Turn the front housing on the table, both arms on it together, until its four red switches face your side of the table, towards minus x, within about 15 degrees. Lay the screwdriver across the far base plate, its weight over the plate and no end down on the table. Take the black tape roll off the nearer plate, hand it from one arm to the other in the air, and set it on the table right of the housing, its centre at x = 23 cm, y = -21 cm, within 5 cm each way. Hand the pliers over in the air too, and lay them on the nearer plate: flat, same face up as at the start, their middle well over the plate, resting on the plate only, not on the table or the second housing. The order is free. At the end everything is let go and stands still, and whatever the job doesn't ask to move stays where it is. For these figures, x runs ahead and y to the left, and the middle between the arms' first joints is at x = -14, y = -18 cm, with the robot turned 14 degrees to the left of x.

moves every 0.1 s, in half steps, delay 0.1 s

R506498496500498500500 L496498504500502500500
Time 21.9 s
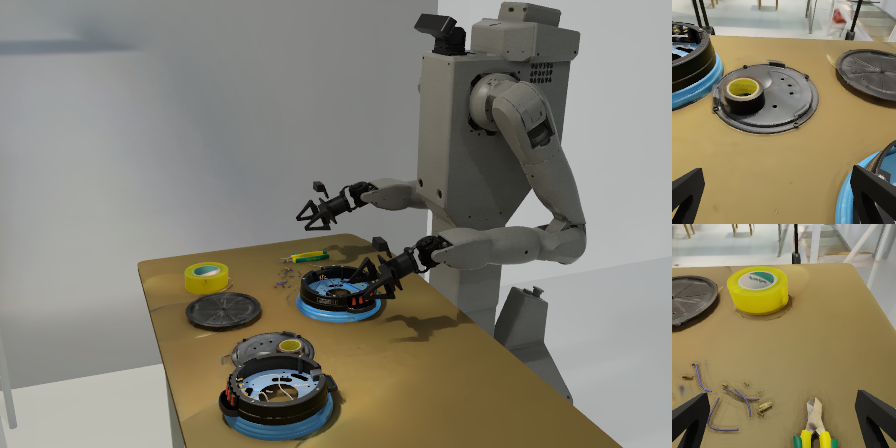C520 R473682757412534467466502594089e624674806 L514684642412535468465498594089e661675703

R507498489500496498500 L493496509500506500500
R522496472503480494460 L482494520502518496460
R533496459505468492460 L472492528501530492460
R544498450509454489468 L463490535499544490468
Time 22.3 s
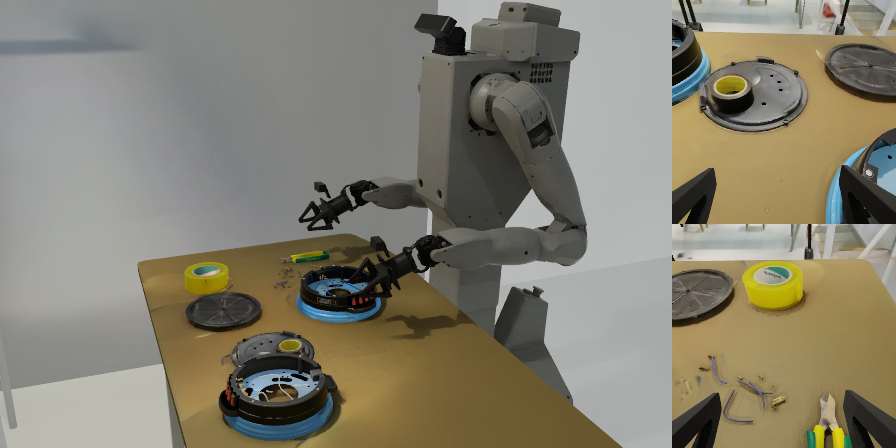C520 R476682753417537459457503590065e623674810 L512685645411538476473497596065e661675699

R550502446513444487488 L457492538497554488488
R555504439517434487500e411484632 L453498544497560486500e470500334
R561504433519428486500e385480634 L448500546495566484500e451494319
R566504424521420488500e352474633 L444500553493572483500e432484309
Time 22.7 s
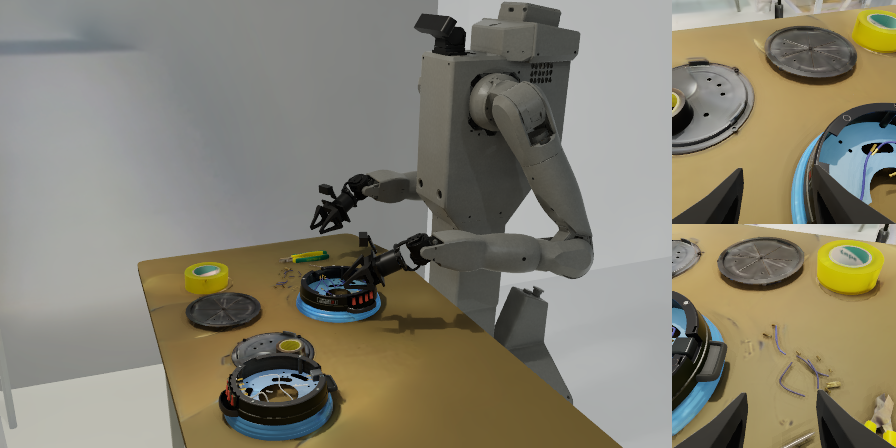C520 R486683743437547438430502572042e614672827 L505684653410544505504497600042e657676677

R573506416525412488500e324468629 L440502555491576483500e410474303
R581510413529406490500e295462619 L436502553489580483500e387464301
R587514411533400491500e268454603 L434504554486584481500e366454306
R589516412538394495500e248450581 L432506554482588481500e345444318
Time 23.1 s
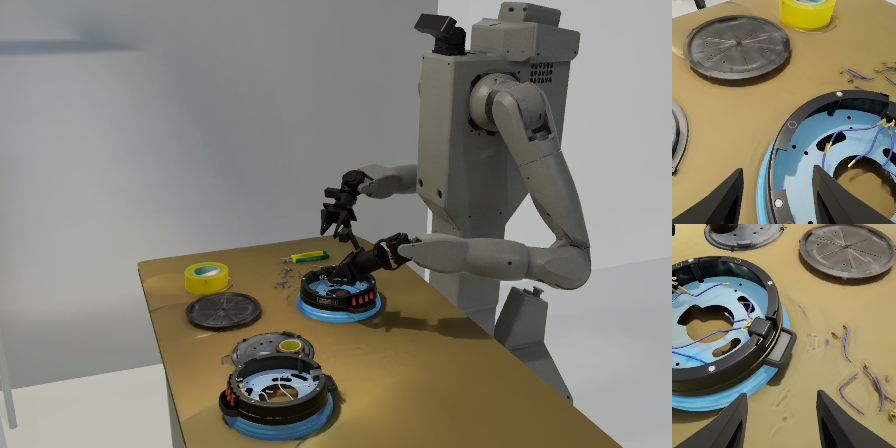C520 R496683731465554424410502543042e597669841 L496685664421551535539498592042e646674654

R589520414540390499500e231446552 L430508556480594482500e322436332
R589522416542386503500e225444521 L434510552479592484500e321436352
R569522438538406503500e270450511 L441510539479584484500e331436373
R577526435541396507500e260450484 L445510535479582486500e328436390
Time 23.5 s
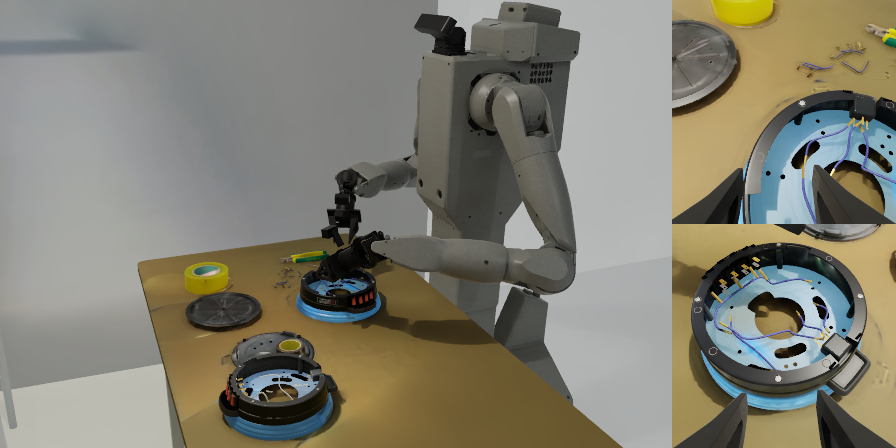C520 R506684719494561421400502509042e574666847 L490686672438556555565498576042e631671638

R559524455537414507500e298454483 L450510526479576486500e340438407
R560528451539406511500e290454457 L452512524477578488500e337438421
R545524464533422511500e324460462 L457510516479570490500e354442438
R549526456533412515500e316460437 L457510516477572492500e349444450
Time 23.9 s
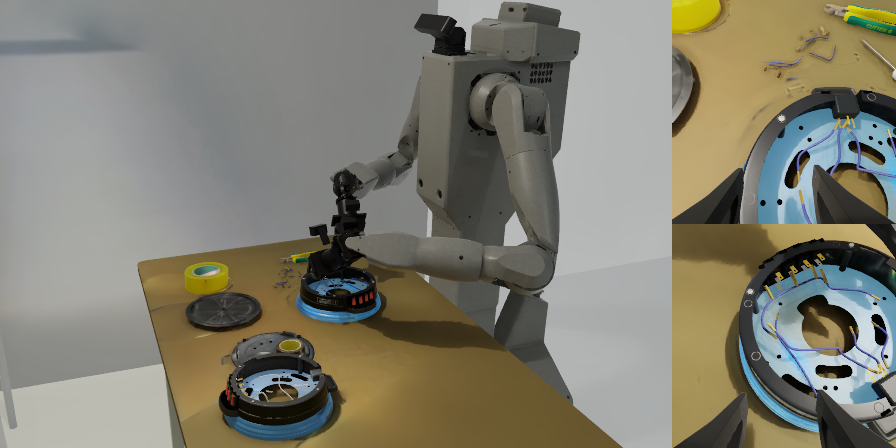C520 R514686712515568429402502481042e557664845 L485688678456561566583498556042e616666630

R533522467529426514500e347466442 L461508509479562494500e368450463
R531524465527428516500e358470433 L463510509480560496500e374454476
R529526461526428518500e367474423 L461512511482556495500e379460490
R519522466521440516500e394480430 L466510507486542497500e407470498
